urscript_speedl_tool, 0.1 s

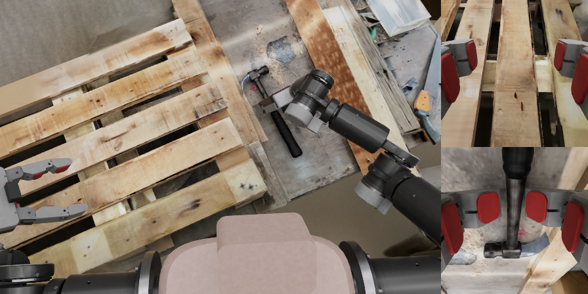R 150 1203 539, -17 94 28, -89 -2 -46, 16. L -375 980 215, 70 64 32, 40 2 -92, 106. Camera 1213, -1 95 31, 100 1 0

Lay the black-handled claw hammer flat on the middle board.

speedl(in_tool([0.027, 0.002, 0.016, 0.00, 0.04, -0.02]), a=5) # right
rq_move(221) # right
speedl(in_tool([0.000, 0.000, 0.000, 0.00, 0.00, 0.00]), a=5) # left
rq_move(0) # left
